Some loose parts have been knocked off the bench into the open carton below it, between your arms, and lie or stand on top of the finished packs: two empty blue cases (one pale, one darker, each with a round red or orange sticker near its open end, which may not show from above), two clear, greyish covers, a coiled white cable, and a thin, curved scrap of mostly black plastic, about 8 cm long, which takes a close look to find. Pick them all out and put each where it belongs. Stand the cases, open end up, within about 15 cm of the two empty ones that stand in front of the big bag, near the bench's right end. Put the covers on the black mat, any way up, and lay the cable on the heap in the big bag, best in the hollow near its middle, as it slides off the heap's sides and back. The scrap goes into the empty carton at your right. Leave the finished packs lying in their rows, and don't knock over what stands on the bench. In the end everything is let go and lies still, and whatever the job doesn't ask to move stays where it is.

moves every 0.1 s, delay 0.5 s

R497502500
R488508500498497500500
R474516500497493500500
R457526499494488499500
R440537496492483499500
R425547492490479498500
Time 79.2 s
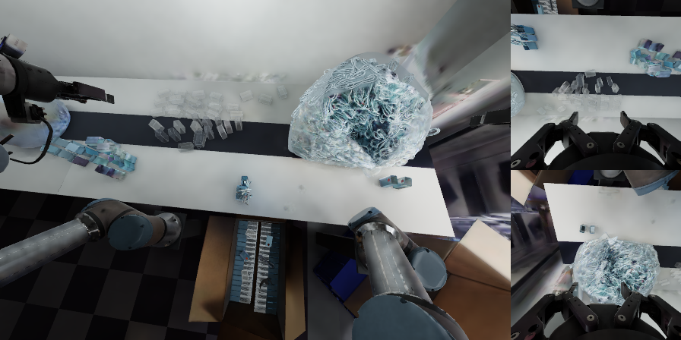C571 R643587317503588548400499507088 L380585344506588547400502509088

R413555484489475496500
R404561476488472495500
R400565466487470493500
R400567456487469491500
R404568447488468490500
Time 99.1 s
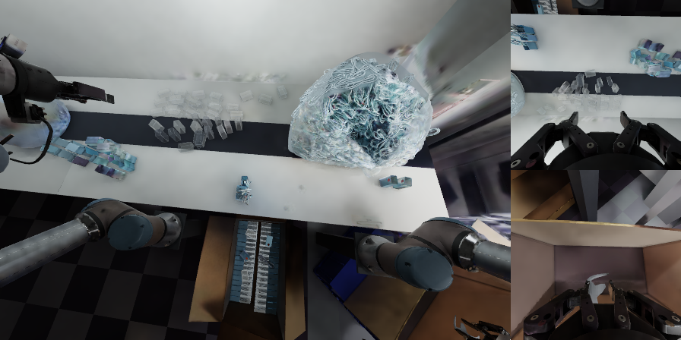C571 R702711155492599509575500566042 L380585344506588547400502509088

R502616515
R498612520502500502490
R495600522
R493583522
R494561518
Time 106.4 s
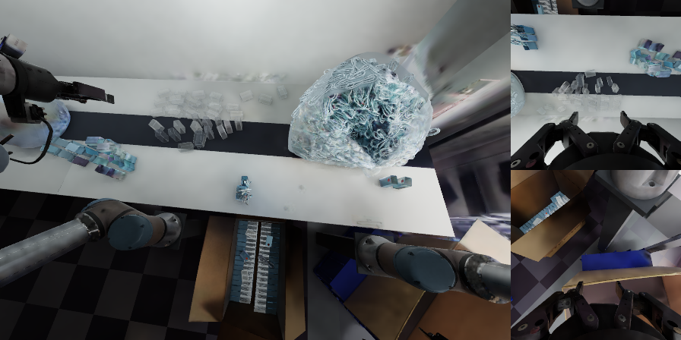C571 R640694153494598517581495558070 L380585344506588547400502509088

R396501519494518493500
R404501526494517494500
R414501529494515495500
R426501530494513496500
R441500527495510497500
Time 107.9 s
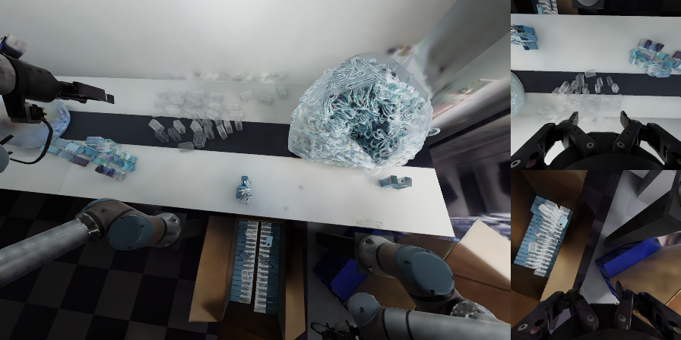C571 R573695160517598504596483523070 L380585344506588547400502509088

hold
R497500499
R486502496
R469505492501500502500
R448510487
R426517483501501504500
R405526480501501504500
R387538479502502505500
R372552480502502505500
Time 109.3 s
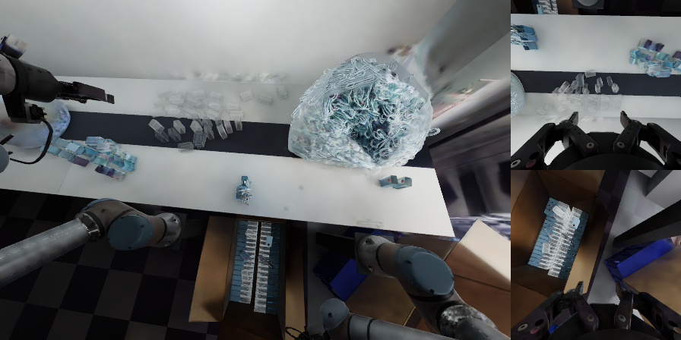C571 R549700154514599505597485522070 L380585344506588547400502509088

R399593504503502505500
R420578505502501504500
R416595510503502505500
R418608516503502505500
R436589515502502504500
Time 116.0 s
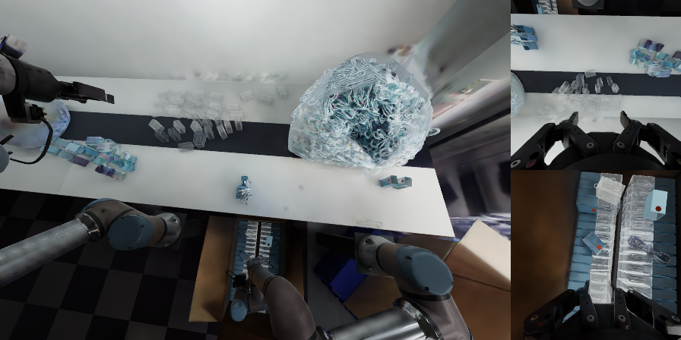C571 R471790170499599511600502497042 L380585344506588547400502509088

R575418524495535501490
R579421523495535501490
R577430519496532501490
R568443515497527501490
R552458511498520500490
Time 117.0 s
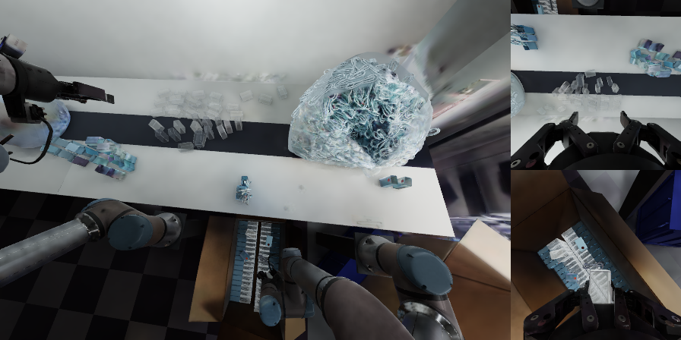C571 R508738185500600501573501431042 L380585344506588547400502509088

hold
hold
hold
hold
hold
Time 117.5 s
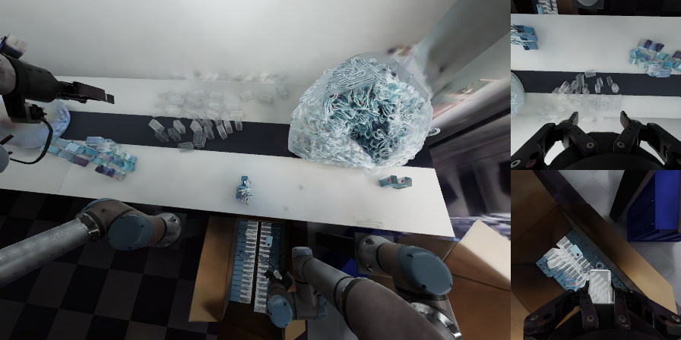C571 R515733186500600500566500425042 L380585344506588547400502509088

R498496504500501501490
R493485516500503501490
R486467535499505503490
R481446558499508504490
R481426582498511506490
R486409603498514508490
R492425585499512507490
R503418595500514508490
R516413602501515509490
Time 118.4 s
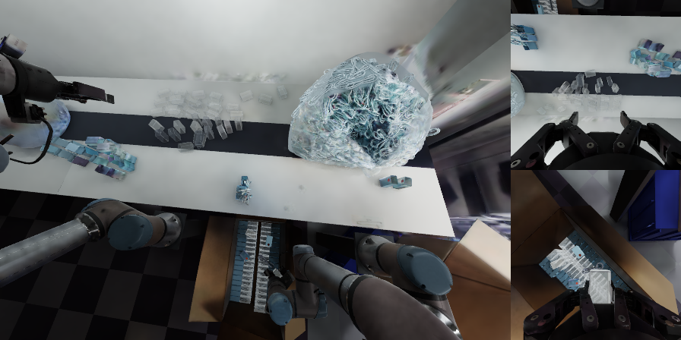C571 R513730190499600500564500424042 L380585344506588547400502509088

R517431582501512507490
R529425589501514508490
R541424590502515508490
R554421592504517509490
R546439571503513507490
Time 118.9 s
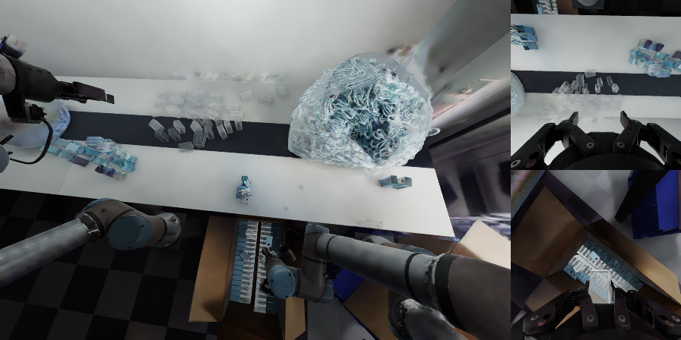C571 R509706216491600499554504416042 L380585344506588547400502509088

R553444564504513507490
R554451555505513506490
R555456549505513506490
R551463540505512505490
R540473529504509504490
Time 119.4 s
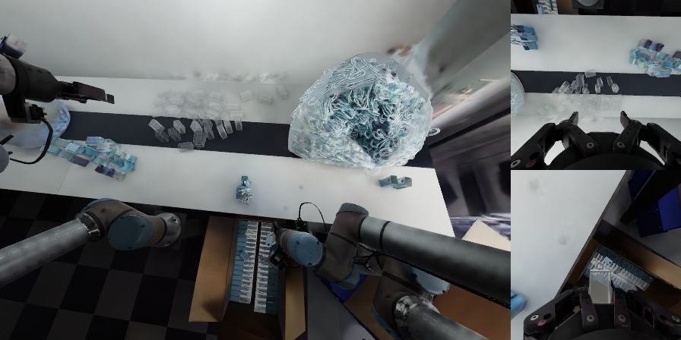C571 R517682244482598503540509409042 L380585344506588547400502509088

R527484518503506502490
R516491510502503501490
R508496504
R504499501
R502500500
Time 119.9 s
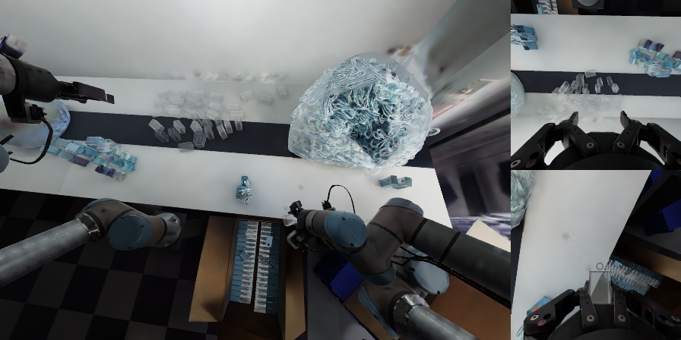C571 R533667261477597510526516405042 L380585344506588547400502509088

hold
hold
hold
hold
R499499503
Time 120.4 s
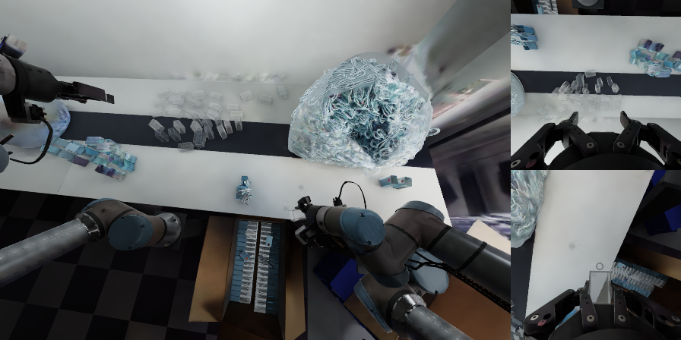C571 R538664265475596513522519404042 L380585344506588547400502509088

R494495511499501499490
R488490525498502497490
R479484542498503495490
R471481559497504494490
R463480576497505492490
R456482591496506490490
R450487603496506489490
R446495613495507488490
R443505619495507487490
R456507592496505490490
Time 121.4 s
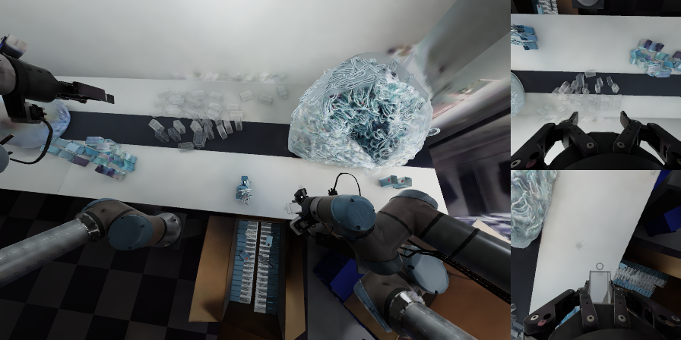C571 R534661273479597512521516404042 L380585344506588547400502509088

R457516593496505490490
R458525593497505490490
R457534598496506489490
R458543599496506488490
R461548594496506488490
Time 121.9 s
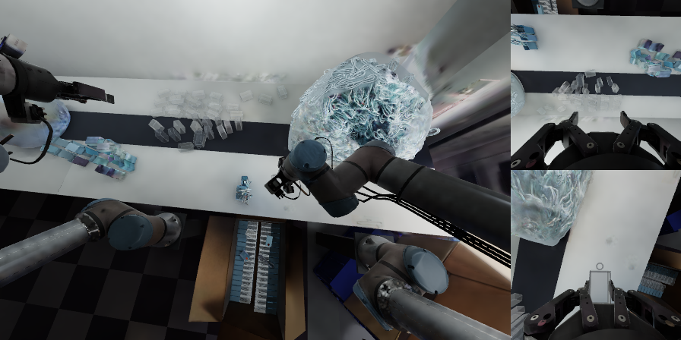C571 R519658303492599508517510402042 L380585344506588547400502509088

R466551584497505489490
R472549571497504491490
R478543557498503492490
R485533541499502495490
R490522526499502496490
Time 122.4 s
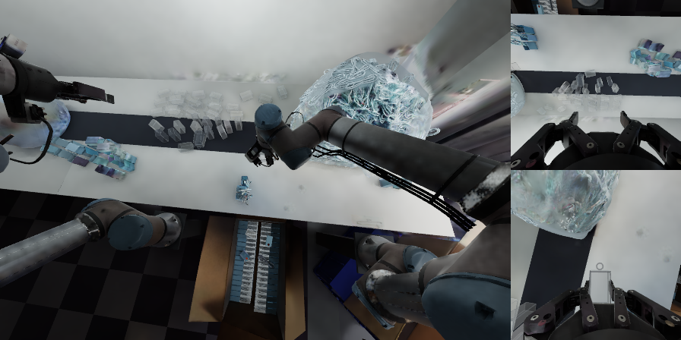C571 R506665332503600504512504401042 L380585344506588547400502509088

R494514515
R497507508
R498504504
R499502502
R499501501
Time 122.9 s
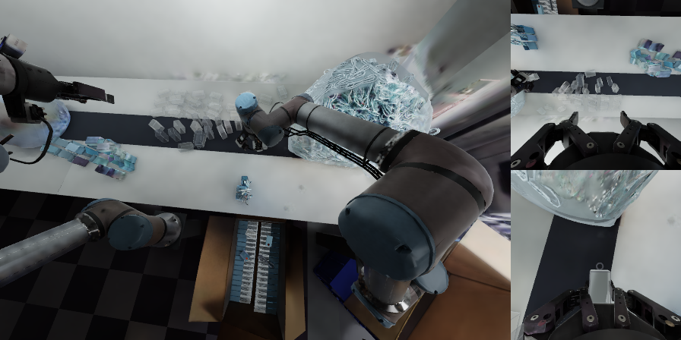C571 R498678352513599501508500400042 L380585344506588547400502509088

hold
hold
hold
hold
R500505500
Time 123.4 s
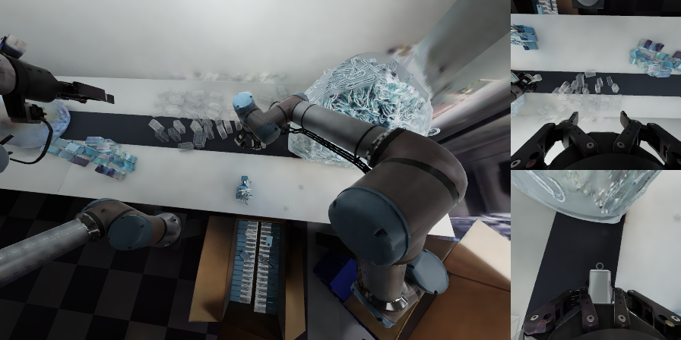C571 R497681354514599501507500400042 L380585344506588547400502509088

R500511501
R499515501501499501490
R500517501
R500515500
R500512500
R500509499500500500524
R500506499500500500524
R500504499499500500524
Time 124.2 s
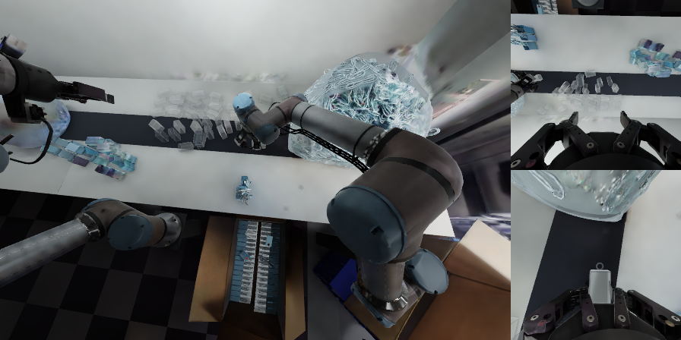C571 R497683355514599501507500400042 L380585344506588547400502509088

R500503499499500500524
R501502499499500500524
R501501500500500500510
R501494500
R501488500
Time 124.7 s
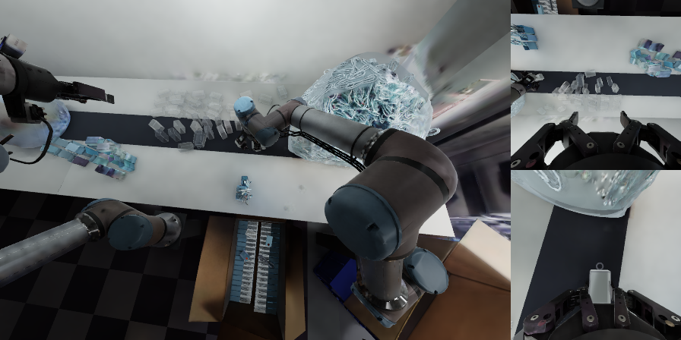C571 R497686355514599502508501400042 L380585344506588547400502509088

R500483500
R500477500
R500474501
R500474501
R500480501
R500485501
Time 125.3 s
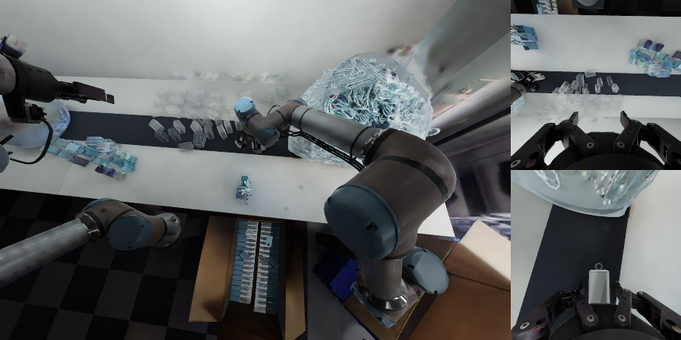C571 R497686354514599501508500400066 L380585344506588547400502509088

R500491501
R500494501
R500495501
R500496501
R500497501
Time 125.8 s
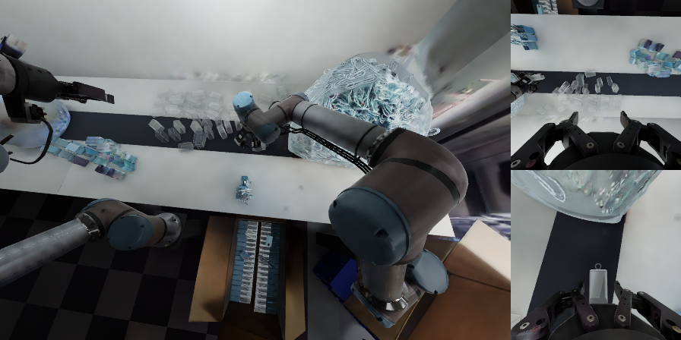C571 R497680354514599501508500400066 L380585344506588547400502509088

R500498500
hold
hold
hold
hold
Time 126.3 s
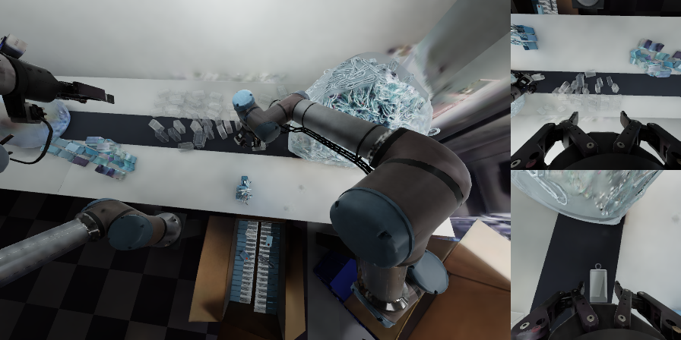C571 R497679355514599501508500400066 L380585344506588547400502509088

hold
R500498497
R502489489500501501500
R504476475501501502500
R508461458502502503500
R513447440503503505500
R520437422504504506500
R527431405504505507500
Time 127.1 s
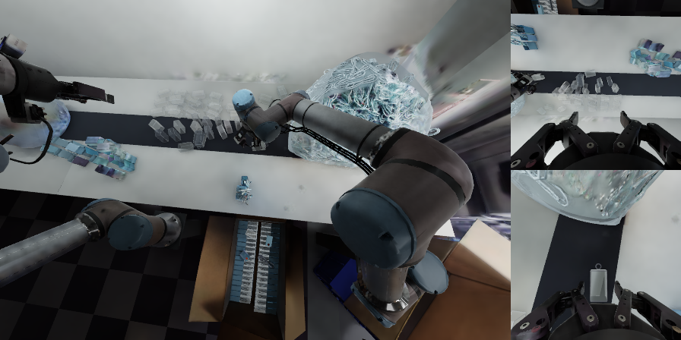C571 R497678355514599502508501400066 L380585344506588547400502509088

R536431390504505508500
R530448411503504506500
R536453403503504507500
R543461395503505508500
R552466383504505509500
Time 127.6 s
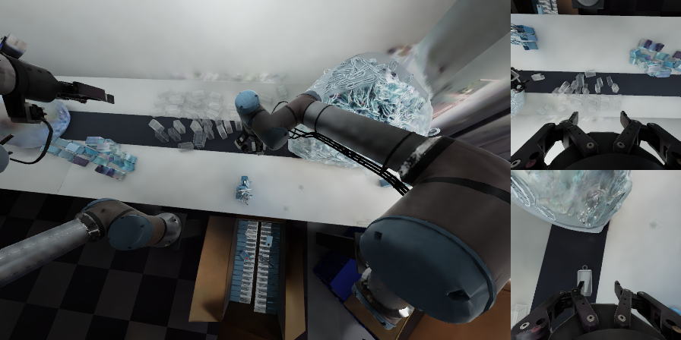C571 R500666341510599504505503400066 L380585344506588547400502509088

R543476405503504507500
R548485401503505507500
R551494401502505508500
R556503396502505508500
R558511397502505509500
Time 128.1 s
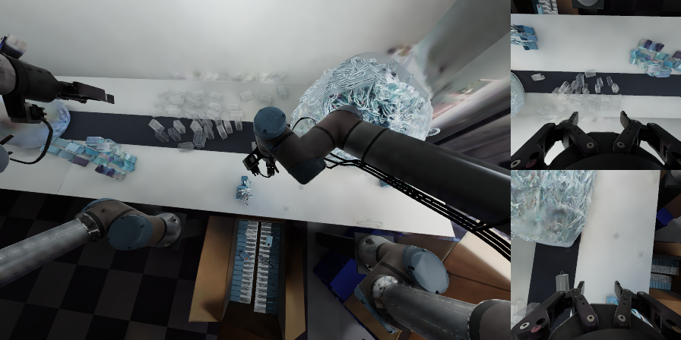C571 R511649312503600507500507400066 L380585344506588547400502509088

R555518404502504508500
R549523417502504507500
R540523433501503506500
R529519452501502504500
R519513469500501503500
